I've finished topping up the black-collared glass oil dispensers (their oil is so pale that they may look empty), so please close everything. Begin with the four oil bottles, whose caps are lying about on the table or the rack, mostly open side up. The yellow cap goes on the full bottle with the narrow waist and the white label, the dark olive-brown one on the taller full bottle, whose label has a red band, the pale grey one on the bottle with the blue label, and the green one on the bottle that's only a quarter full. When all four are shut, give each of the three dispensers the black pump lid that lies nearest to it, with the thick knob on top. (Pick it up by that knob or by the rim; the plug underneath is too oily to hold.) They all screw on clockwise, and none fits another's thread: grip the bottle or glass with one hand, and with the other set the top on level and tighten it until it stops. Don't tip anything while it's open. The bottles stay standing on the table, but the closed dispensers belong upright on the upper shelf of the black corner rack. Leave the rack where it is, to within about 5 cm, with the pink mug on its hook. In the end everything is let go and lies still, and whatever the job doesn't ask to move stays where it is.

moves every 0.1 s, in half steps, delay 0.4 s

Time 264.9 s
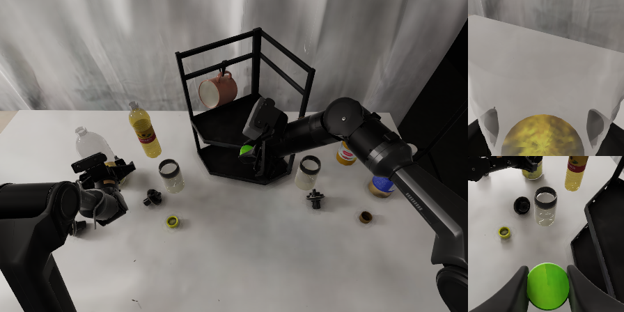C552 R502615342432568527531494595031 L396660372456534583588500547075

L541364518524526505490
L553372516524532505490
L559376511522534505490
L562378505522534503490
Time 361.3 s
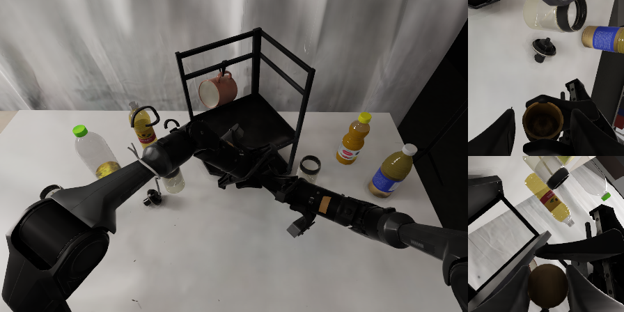C552 R513634338420518557446437444030 L519636337570572505571430510048

R484492505464532512500 L432500549514476501500
R486496505459534514500 L428506549518472501500
R488496505457536514500 L426508549520470503500
R488492507457536516500 L428506549522470501500
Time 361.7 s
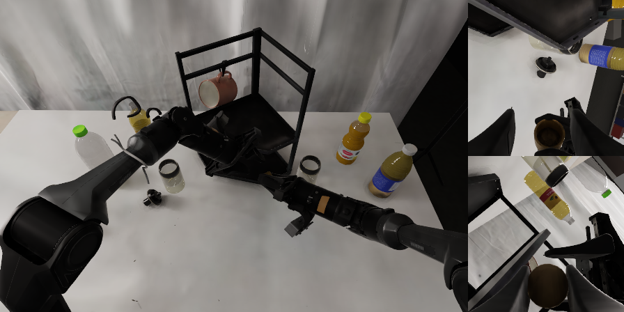C552 R512632338422518559445435447030 L511632345569571511570430513048

R488488507459536516500 L428504549522470499500
R490486504457534518500 L428504549524470499509
R490488502457534518500 L428504549524470501509
R490486500455532518500 L428504551526470505511
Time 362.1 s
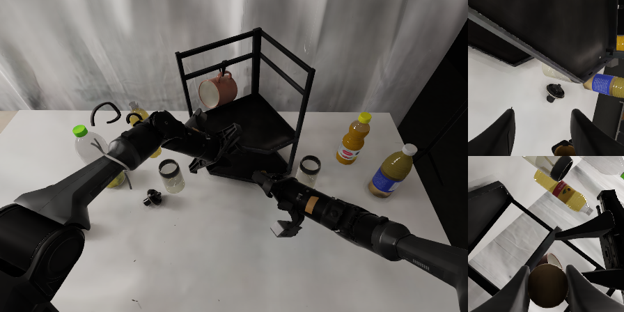C552 R509632339431527567442424471030 L499633352565571527569430517048

R490486498455532518500 L426504551526472507507
R492486496455530520500 L426502551527472511509
R492486492455528520500 L426502551527472515506
R492486492453526520500 L424500551527472519508
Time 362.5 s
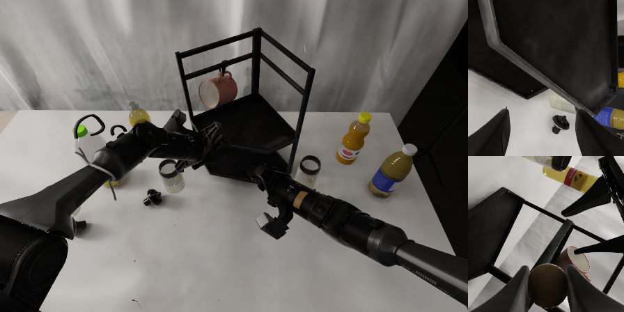C552 R507630340442537572445416499030 L489634359560566545567428519058

R492486490453524520500 L424500549527472523506
R489486488451520520500 L422500548527474527509
R485488485451516520500 L422500544527476531506
R485490485451516520500 L420502538526480535508
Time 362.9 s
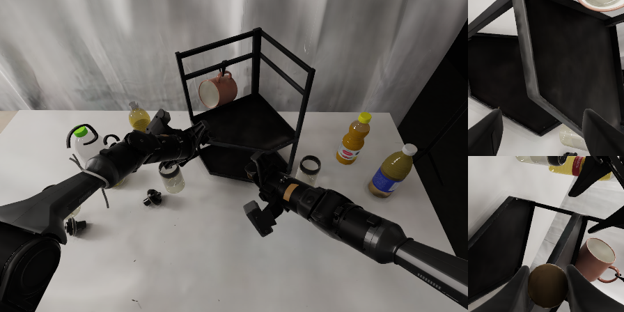C552 R505628340450548572455415527030 L478635367548562562568429518069

R489496486451516518500 L419506534524480537506
R491498488449518520500 L419510530520482541505
R491496488447516520500 L419514528516480543500
R491494488447516522500 L417520528512480544500
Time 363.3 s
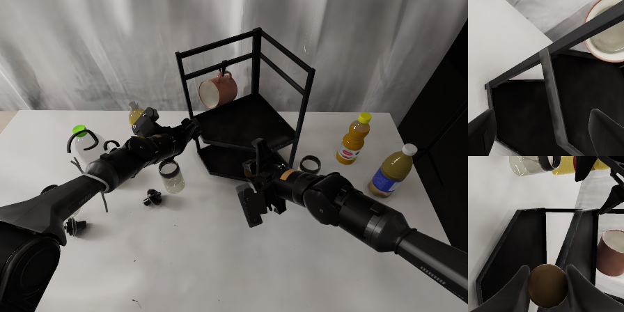C552 R504624338451559564470420551030 L466635374531557576575436518080

R489494486447514522500 L415524526510480544500
R489494486447512522500 L419524526508482544500
R489494484447512522500 L421522526508484544500
R489492484447510522500 L425518529508486546500
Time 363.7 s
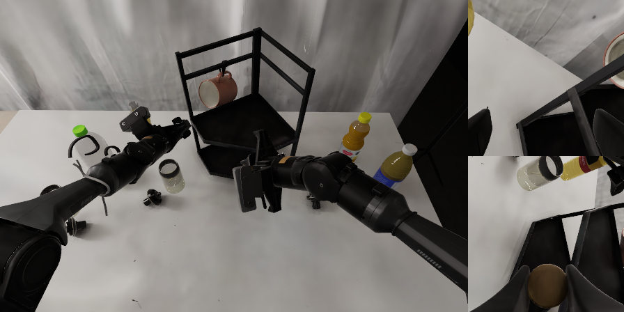C552 R502622337450569552483433572030 L454634379512551585586451517086

R489490484447510522500 L427514531508486546500
R489490484451508522500 L433514535508488544500
R489492484455506520500 L444508539510490540500
R491494486463506516500 L454504536509494532500
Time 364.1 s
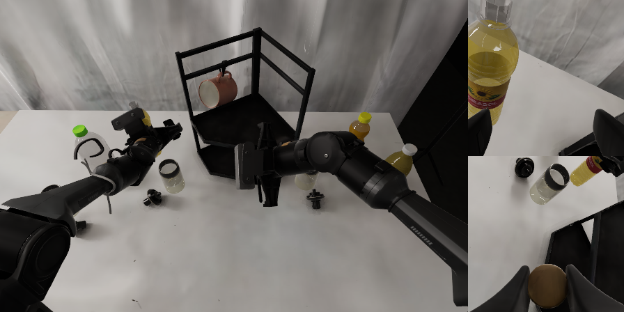C552 R501621336445574537496453588030 L442637383494547588593470523086

R493494488469504513500 L465508532507496524500
R493494488474502511500 L475510527505498516500
R494496490478502509500 L481512523504498510500
R494498490480500509500 L485510521504498508500
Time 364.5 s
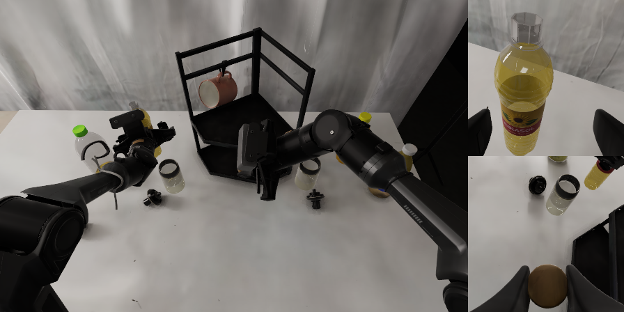C552 R500619335438575523505474597030 L432640387479541589596490527086

R496498492482500507500 L485510521504498506500
R496496492482500507500 L485510521504496506500
R496496492482500507500 L485510521504496504500
R496498492484500507500 L487506517504496504500
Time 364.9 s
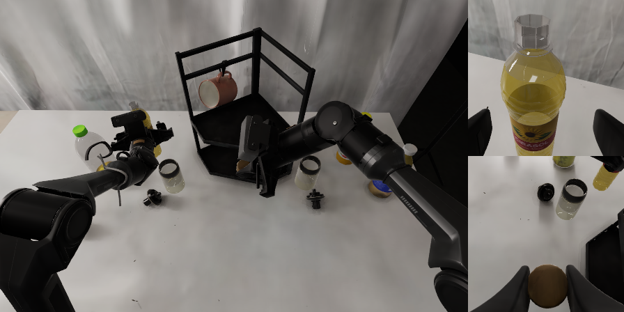C552 R499618334434574516508486599030 L429642390475538589596498527086

R496500492488500505500 L489502513
R498500494492500502500 L490498508
R498500494494500502500 L492498508
R498500494 L492498508
